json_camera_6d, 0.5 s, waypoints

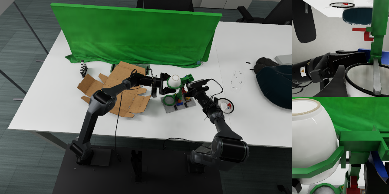R 252 -71 909, -26 -56 78, 95 -29 11, 18. L 161 -69 916, 99 14 7, 8 -85 52, 76. Camera 934, 2 -52 -85
{"right": {"position": [0.252, -0.071, 0.909], "rotation": [-0.159, -0.775, -0.612, 0.952, -0.285, 0.114], "gripper": 0.018}, "left": {"position": [0.161, -0.069, 0.916], "rotation": [-0.127, 0.513, 0.849, 0.081, -0.847, 0.525], "gripper": 0.076}}

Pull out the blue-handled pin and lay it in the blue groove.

{"right": {"position": [0.286, -0.080, 0.913], "rotation": [-0.159, -0.774, -0.613, 0.951, -0.287, 0.116], "gripper": 0.017}, "left": {"position": [0.160, -0.069, 0.916], "rotation": [-0.129, 0.510, 0.850, 0.083, -0.849, 0.522], "gripper": 0.036}}
